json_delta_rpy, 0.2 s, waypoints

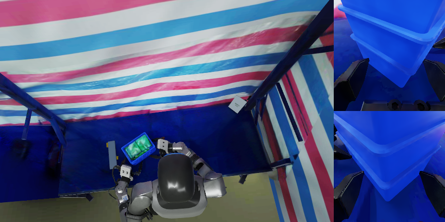R 228 114 28, 12 94 -31, 99 -13 -3, 79. L 171 210 28, 89 -36 -29, -37 -93 3, 79. Camera -11 32 1153, 37 -2 -93, -8 -100 -1

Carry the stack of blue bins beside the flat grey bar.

{"right": {"position": {"x": -14.9, "y": 20.8, "z": 16.3}, "rotation": {"roll": 3.7, "pitch": -1.8, "yaw": 4.8}, "grip": 0.92}, "left": {"position": {"x": 4.0, "y": -13.9, "z": 9.5}, "rotation": {"roll": 0.7, "pitch": -3.9, "yaw": -4.9}, "grip": 0.91}}
